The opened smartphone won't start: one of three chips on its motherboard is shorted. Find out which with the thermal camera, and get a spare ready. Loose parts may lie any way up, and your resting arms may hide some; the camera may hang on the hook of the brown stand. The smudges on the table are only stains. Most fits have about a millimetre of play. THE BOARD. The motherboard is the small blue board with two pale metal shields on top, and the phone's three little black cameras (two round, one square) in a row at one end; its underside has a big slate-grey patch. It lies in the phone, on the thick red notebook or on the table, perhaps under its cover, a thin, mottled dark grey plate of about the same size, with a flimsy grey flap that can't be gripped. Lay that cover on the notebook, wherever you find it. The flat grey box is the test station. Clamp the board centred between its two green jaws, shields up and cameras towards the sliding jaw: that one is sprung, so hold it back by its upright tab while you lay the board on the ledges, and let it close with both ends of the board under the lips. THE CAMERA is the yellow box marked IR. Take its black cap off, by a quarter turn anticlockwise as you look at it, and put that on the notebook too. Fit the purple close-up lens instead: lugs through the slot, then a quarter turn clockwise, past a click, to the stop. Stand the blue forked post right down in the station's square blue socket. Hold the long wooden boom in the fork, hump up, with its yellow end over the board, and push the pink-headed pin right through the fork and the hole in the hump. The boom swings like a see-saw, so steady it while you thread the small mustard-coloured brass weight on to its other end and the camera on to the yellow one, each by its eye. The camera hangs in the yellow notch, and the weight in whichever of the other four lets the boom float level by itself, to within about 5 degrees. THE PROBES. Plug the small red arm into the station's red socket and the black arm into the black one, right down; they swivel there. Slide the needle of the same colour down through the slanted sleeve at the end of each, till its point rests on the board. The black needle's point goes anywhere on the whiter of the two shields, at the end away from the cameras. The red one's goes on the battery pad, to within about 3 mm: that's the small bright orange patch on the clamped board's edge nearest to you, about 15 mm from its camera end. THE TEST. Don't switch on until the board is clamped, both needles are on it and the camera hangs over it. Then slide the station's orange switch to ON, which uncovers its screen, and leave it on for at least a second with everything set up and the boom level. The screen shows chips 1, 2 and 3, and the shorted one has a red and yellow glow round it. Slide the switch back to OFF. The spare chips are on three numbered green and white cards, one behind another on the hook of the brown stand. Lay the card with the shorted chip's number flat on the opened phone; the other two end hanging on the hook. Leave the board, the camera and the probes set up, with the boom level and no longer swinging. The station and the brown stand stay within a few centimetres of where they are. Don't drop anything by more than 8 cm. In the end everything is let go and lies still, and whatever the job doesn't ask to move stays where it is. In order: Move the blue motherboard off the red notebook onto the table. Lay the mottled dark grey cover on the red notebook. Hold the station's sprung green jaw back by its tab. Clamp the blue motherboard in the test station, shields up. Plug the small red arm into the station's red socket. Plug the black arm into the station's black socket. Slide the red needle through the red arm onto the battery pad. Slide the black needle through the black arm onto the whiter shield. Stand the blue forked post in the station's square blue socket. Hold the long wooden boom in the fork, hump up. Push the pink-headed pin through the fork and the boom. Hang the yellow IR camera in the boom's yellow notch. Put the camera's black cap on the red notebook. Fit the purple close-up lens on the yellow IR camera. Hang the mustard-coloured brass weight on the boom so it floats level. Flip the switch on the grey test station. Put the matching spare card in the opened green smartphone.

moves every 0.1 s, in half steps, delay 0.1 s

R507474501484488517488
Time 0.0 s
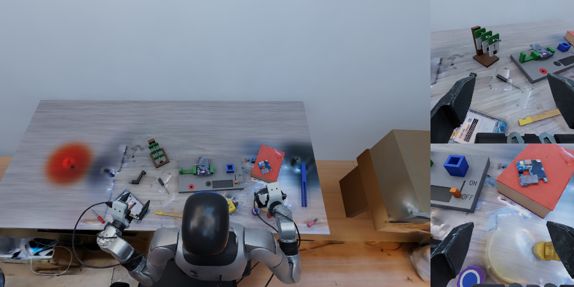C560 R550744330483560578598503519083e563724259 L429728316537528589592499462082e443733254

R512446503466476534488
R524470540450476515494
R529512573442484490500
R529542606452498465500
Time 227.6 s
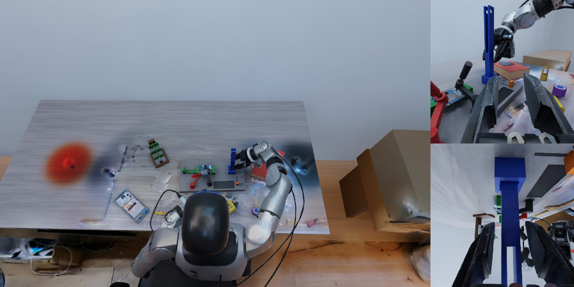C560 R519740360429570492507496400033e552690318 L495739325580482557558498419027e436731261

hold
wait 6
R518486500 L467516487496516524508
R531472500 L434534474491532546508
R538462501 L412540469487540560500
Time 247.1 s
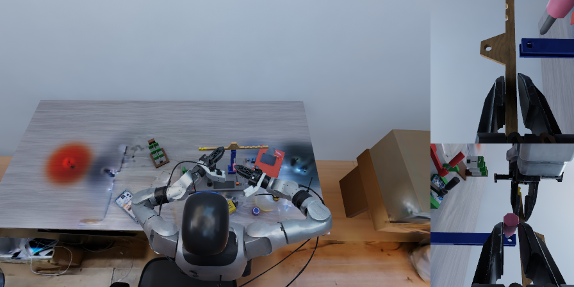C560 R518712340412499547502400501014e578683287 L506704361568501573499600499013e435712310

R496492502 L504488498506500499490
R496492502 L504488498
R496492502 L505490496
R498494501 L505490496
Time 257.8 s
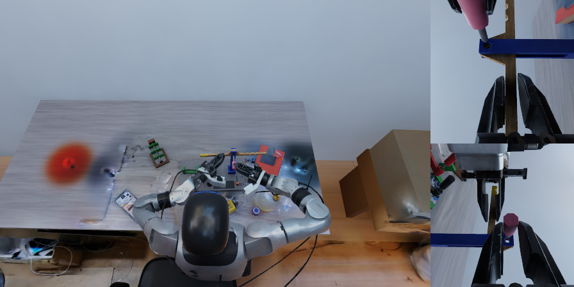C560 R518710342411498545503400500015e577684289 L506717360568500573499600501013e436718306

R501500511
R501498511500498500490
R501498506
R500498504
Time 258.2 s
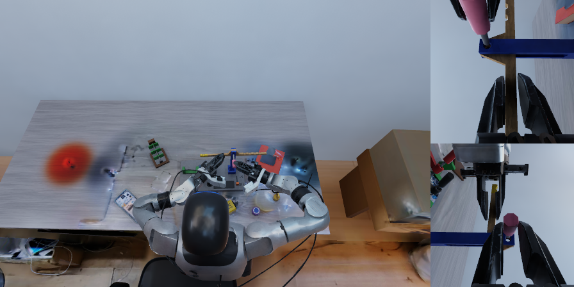C560 R518711344410498544502400500015e577685290 L506717360568500573499600501013e436718306

hold
hold
R501498502
hold
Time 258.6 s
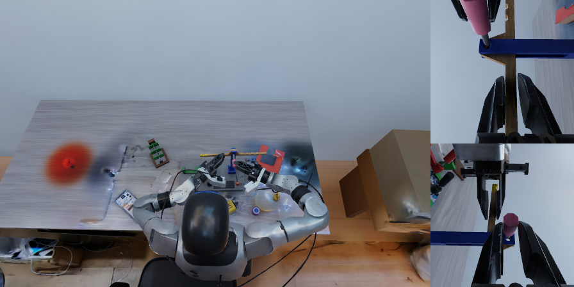C560 R518711344410498544502400500015e577685291 L506717360568500573499600501013e436718306

hold
R499498503
R500498504
R501498506
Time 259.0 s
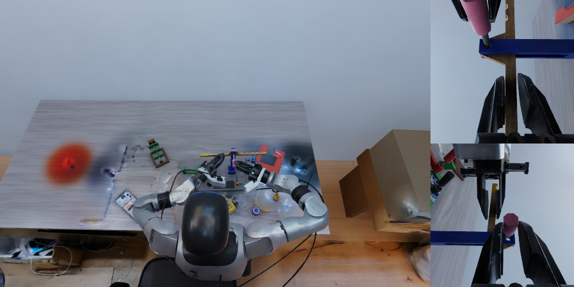C560 R518711344410498544502400500015e577685291 L506717360568500573499600501013e436718306

R501498506
R500498504
R500498504
R498498505
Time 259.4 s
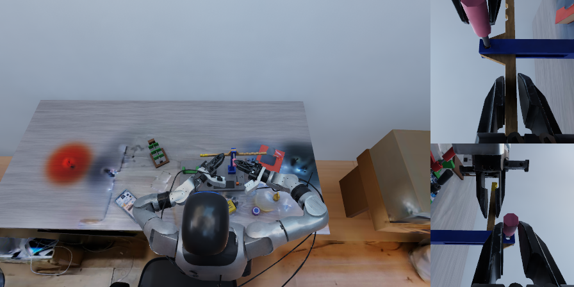C560 R518711345410498544502400500015e576685292 L506717360568500573499600501013e436718306

R498498505
R501498506
R501498506
R501498506
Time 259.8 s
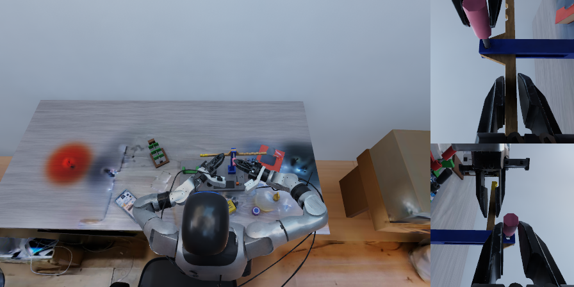C560 R518711346410498544502400500015e576685292 L506717360568500573499600501013e436718306

R500498504
R500498504
R499498507
R499498507
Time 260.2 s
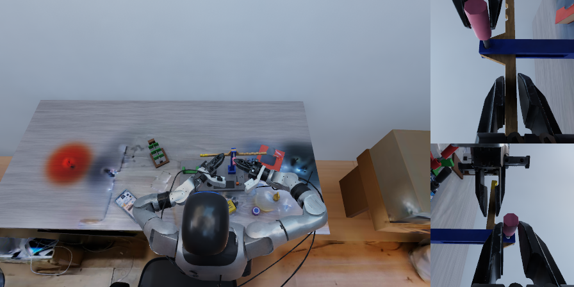C560 R518711346410498544502400500015e576686293 L506717360568500573499600501013e436718306

R501498506
R500498504
R500498509
R499498512
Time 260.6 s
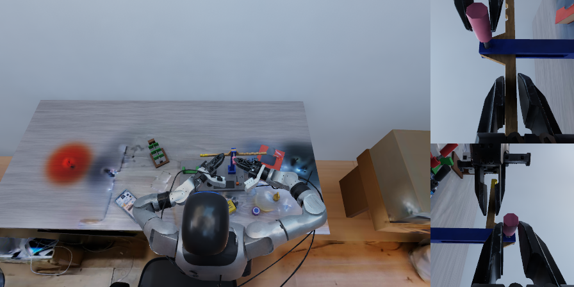C560 R518711347410498544502400500015e576686293 L506717360568500573499600501013e436718306

R500498513
R501498515
R501498515
R501498515
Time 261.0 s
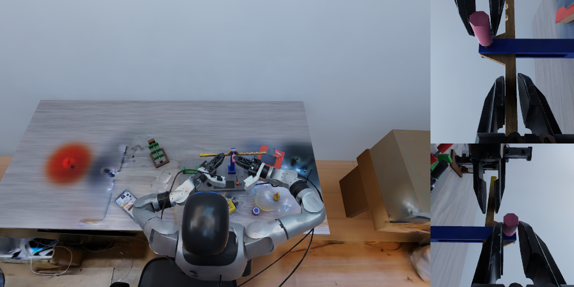C560 R518711350410498543502400500015e575687295 L506717360568500573499600501013e436718306

R500498513
R501498515
R501498511
R501498506
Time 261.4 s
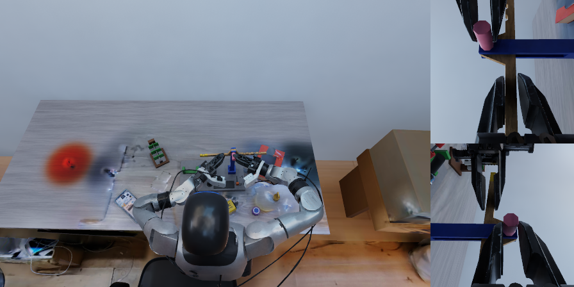C560 R518711351410498543502400500015e574687296 L506717360568500573499600501013e436718306

hold
hold
R501498502500502500520 L500500500500502500530
R501498502500500500520 L500500500500502500530
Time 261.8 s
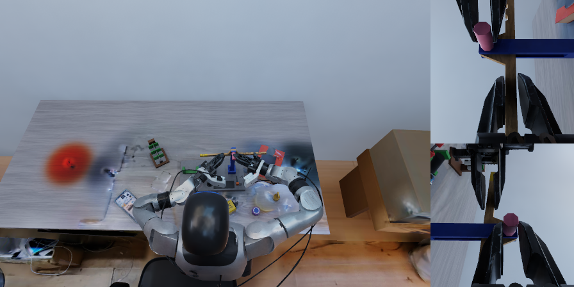C560 R518710352410498543502400500016e574688297 L506717360568500573499600501016e436718306

R500498500500500500515 L498500501500500500523
L495498504500498500505
L495498504
L497498504
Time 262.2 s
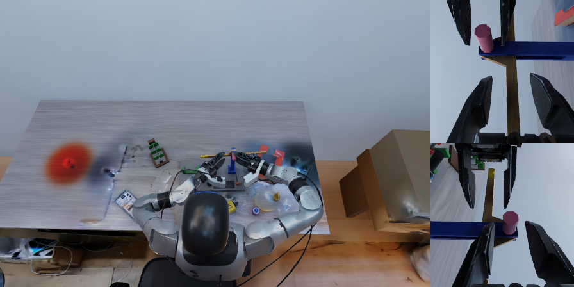C560 R518710352410498544502400500033e574688297 L507718360569500572499600501041e435718306

L495498504
L495498504
L495498504
L495498504
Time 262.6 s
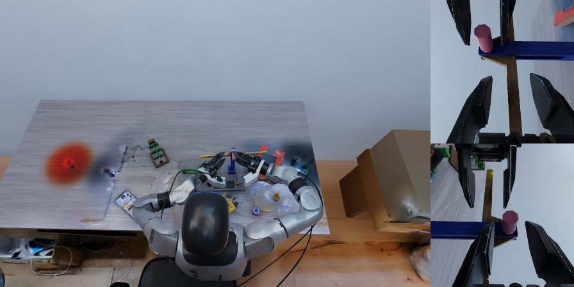C560 R518710352410498544502400500033e574688297 L507718360569500572499600501041e435718306

L495498504
L495498504
L495498504
L495498504
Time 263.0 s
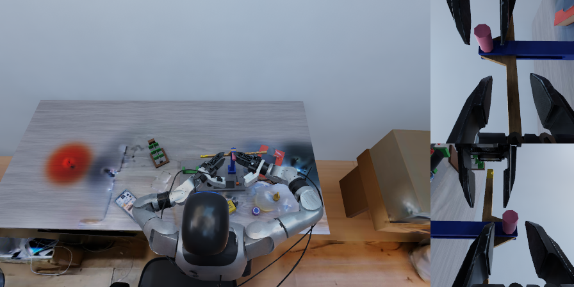C560 R518710352410498544502400500033e574687297 L506718360569500572499600501041e435718306

L497498504
hold
hold
hold
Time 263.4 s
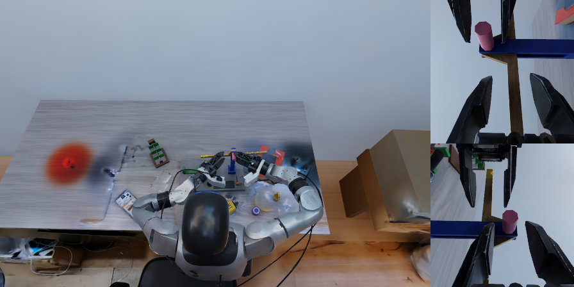C560 R518710352410498544502400500033e574687297 L506717360569500573499600501041e435717306

hold
hold
R518500491 L487500486
R535500481 L473502471
R546504471 L467498458
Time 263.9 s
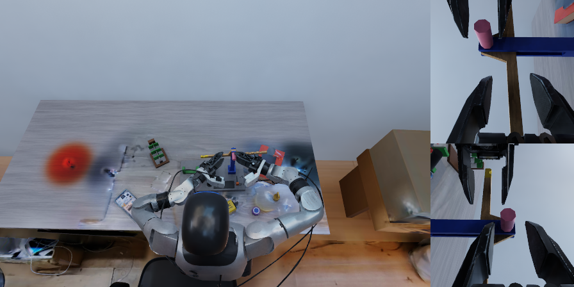C560 R520710351410497544503400500033e575687296 L504718359568501573499600500041e434717305

R548506470 L467492456
R529506482 L488496452510518520526
R513506489 L507506450516534541526
R503508496 L523518447518546556514
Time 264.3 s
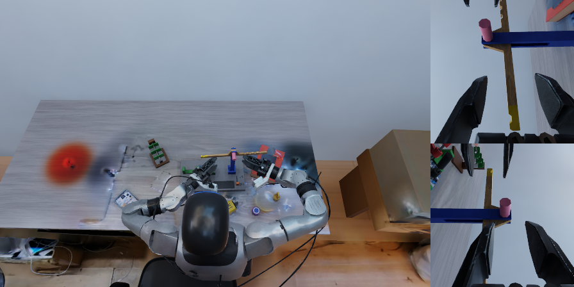C560 R527709348410497544503400500033e576685292 L499717353571503570492600503059e427713300

R501508497 L527534440513548558500
R501508497 L521542443514546560500
R499508498 L516546446513544563500
R499508498 L514552447513544563500
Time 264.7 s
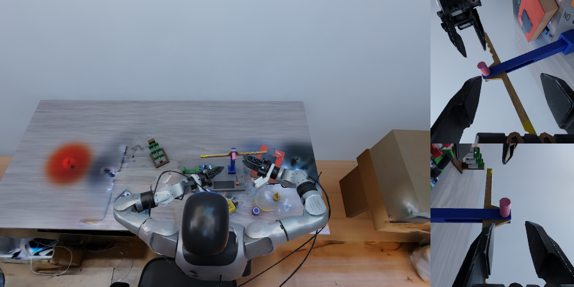C560 R527709348410497544503400500033e576685292 L504718345584523550462590522067e424703302

R499508498 L510556448513544563500e514484524
R499508498 L510560451513544563500e522492532
R499508498 L509556454514544562500
R499508498 L506554457517544563500
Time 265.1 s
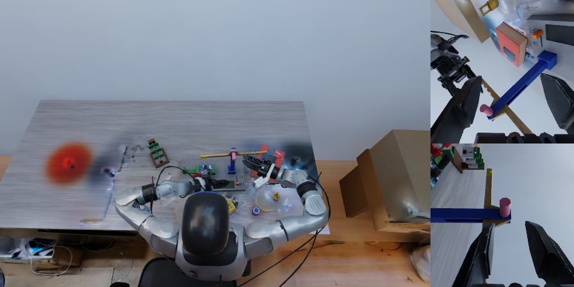C560 R527709348410497544503400500033e576685292 L509725335580553527441565547067e429698308

R499508498 L503564456515542564500
R499508498 L501570455514540565500
R501506497 L500572458514540565500
R501506497 L498574459514540565500
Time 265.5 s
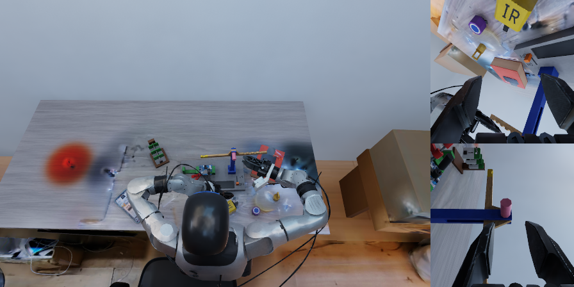C560 R527710348410497544503400500033e576685292 L514734327562577516439534572067e440695318

L497576457513538563500
L496578460514538565500e605504529
L495578462515538564500
L490552480509522542500
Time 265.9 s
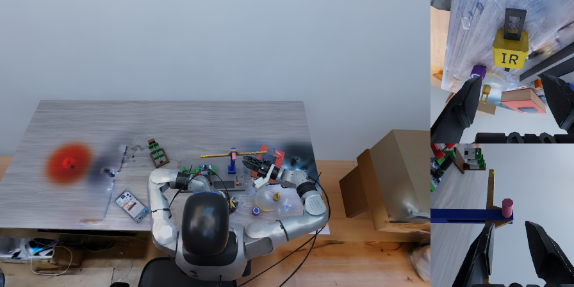C560 R527710347410498544502400500033e576685292 L518746317534593511455507589067e456694324

L487526500504506522500
L487510506500496509500
L494506501
L495506498
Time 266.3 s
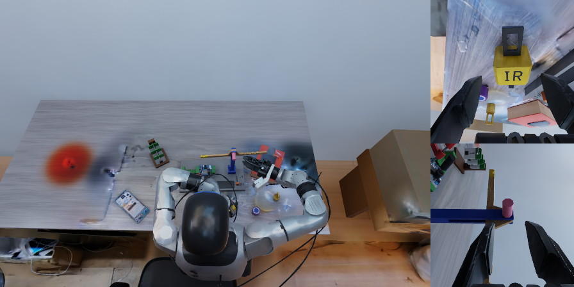C560 R527710347410498544503400500033e576685292 L517749317527596512457500590067e463695325

L496504500
L495504498
L495504498
L495504498
L496504500
L496504500
L496504500
L496504500
L496504500
L497504499
hold
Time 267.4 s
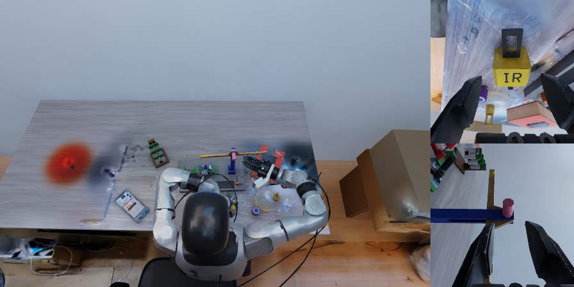C560 R527710347410498544502400500033e576685292 L517749317526596512457500590067e463695325

hold
hold
L503514501
L504526505500496500500
L508532507
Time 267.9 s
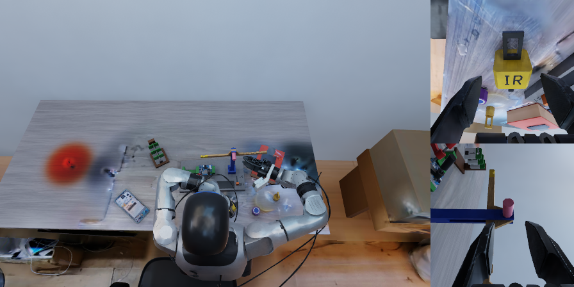C560 R527710347410498544502400500033e576685292 L517751317525596511456501590067e463695324

L507528510
L506524508500498500500
L503514507
L503512505
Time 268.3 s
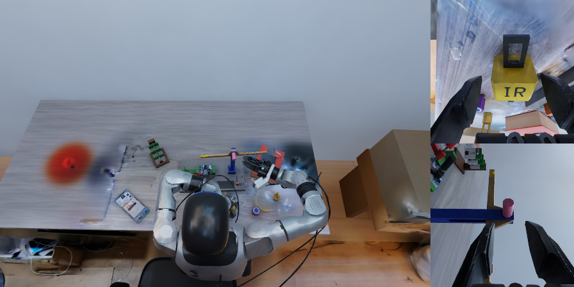C560 R527710347410498544502400500033e576685292 L518755318524596511454501589067e464698324

L504512503
L504514503
L504514503503498501500
L502514504
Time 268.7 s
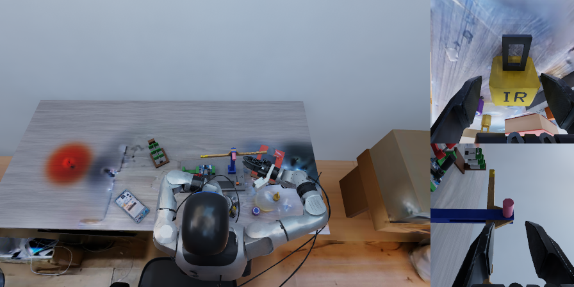C560 R527710347410498544502400500033e576685292 L518757318524596511454502589067e465700324

L504512503
L502508504
L501504502
hold
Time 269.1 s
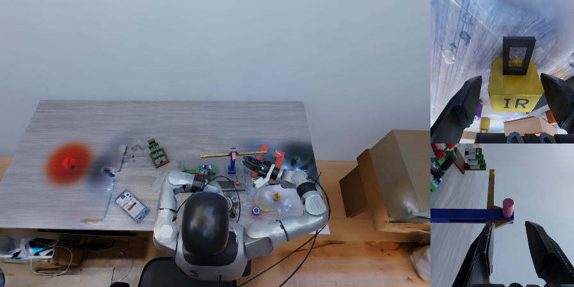C560 R527710347410498544502400500033e576685292 L518759318523596512453501588067e466701324

hold
hold
L501502502499500498460
L500502500499500498460
L500502500500500500460
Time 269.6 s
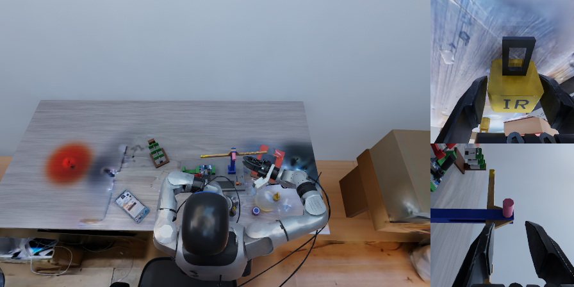C560 R527710347410498544502400500033e576685292 L518759318524596512453501588046e466701324

L500502500500500500460
L500502500500500500460
L500502500500500500460
R491498486477504518495 L500484500
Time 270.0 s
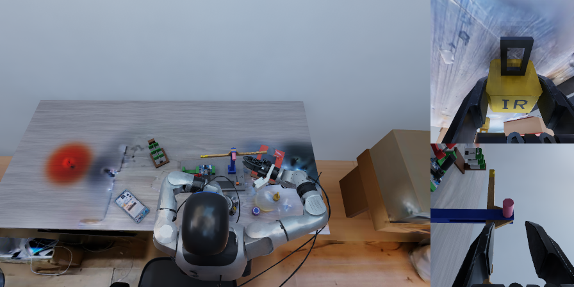C560 R527710347410498544502400500033e576685292 L518759318524596512453501588046e466700324

R480500472455506535495 L500466500
R474496464438508550500 L500450500
R471496463434508552500 L502446495
R474496464431506551500 L492462493473486495490
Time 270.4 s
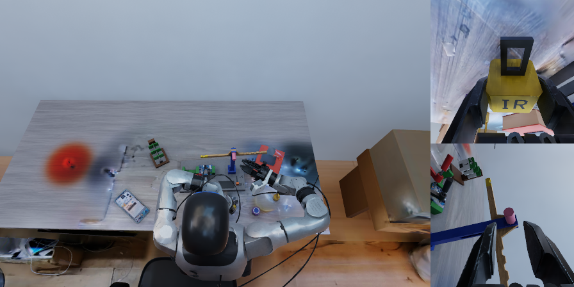C560 R524710342414493550525408529029e577685289 L518753319523596513453499588046e464697324

R474498464429504550500 L480476492449472491490
R474498466430502552500 L477482493433462490490
R477498467430500552500 L480480490430460489490
R477500467430496552500 L483474488429458487490
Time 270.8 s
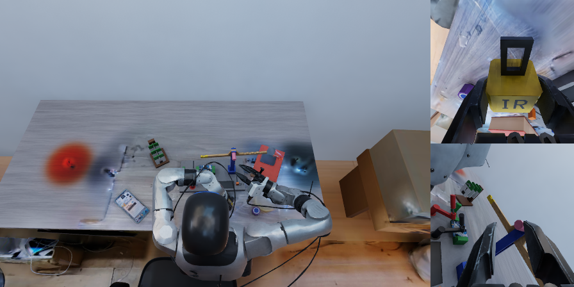C560 R519709336418490556549438561029e578685287 L512751320527595487437528572046e457696324

R477498467430494554500 L481472489431456487490e462520490
R477498467434492556500 L486468489431456487490e464520491
R476498465436490560500 L488462490431456487490
R475498463442486564500 L490456494433454486490
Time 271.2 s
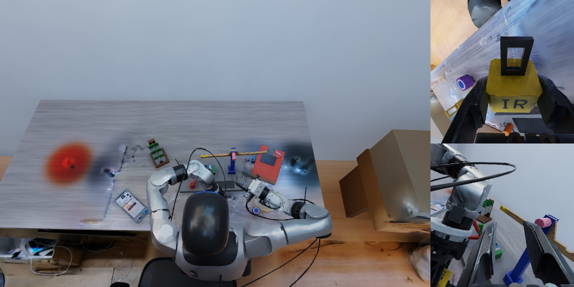C560 R516708330419487558559483579029e578688286 L507750319539583460423554535046e450699322

R478498464446486566500e501550502 L489458492434452488490
R478496464452486570500e496566502 L491454491433450486490
R479488466458488574500 L493450495435450485490
R477482467470488579500 L494448496437448484490
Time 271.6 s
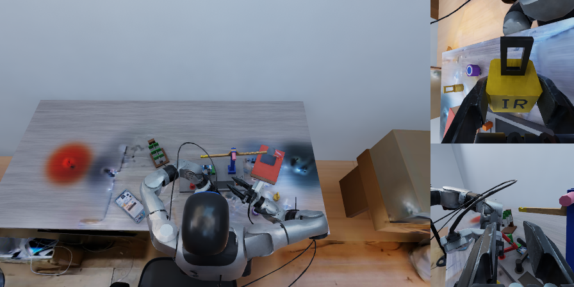C560 R512708325424473559550532580029e577698287 L503746317558561446423562488046e444701319

R483488464472490580500 L496446497436448482490e449514469
R490494476484494550500 L499442498437450480490e449516463
R499496485494498521500 L501438502438450477490
R500496491e503506483 L504428509441450471490
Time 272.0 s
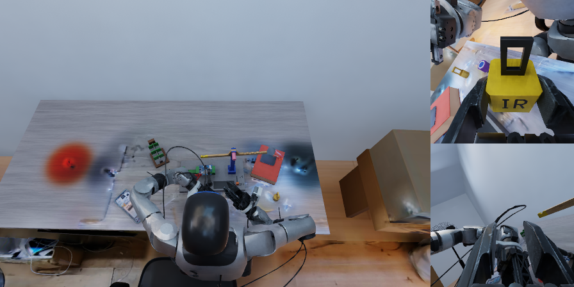C560 R510707322434456561533556576029e574709288 L500741315576539448436556448046e436703314

R497498490e504506480 L504430509440452469490
R496496491 L503434510439456465490
R494492492502494504500 L501432515439458461490
R496494491500496504500 L498432519439462456490
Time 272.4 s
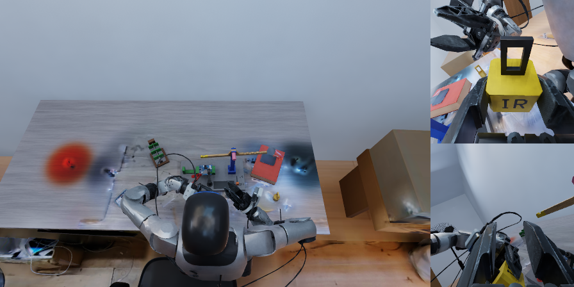C560 R511707322435456561534555576029e574710286 L500732314593509465464539415046e429704308

R496494491 L497432521442464453490
R496494491 L497434526442470448490
R496494491 L494438529443476446490e502544477
R495494489500496504500 L492440533443482443490e510550480
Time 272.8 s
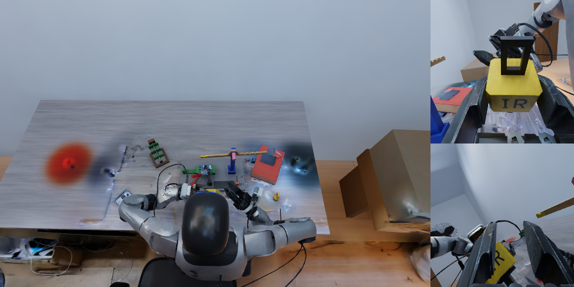C560 R511707322435456561534555576029e574710286 L502722316595470491492506401046e428710303

R495494489500496504500 L491440536447486441490
R495494489500496504500e503504488 L491444537448492439490
R495494489500496504500e502504486 L489450537446496439490
R495494489500494504500 L488456539446500439490
